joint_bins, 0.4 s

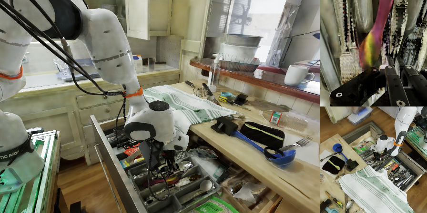R joints -24 38 6 -127 6 177 -26, 553 -178 -154, 21 -1 -98, 1 100 -1, 10. Camera 273 -598 417, 40 80 -45, 90 -43 4

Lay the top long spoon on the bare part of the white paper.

132 114 125 123 129 120 131 0
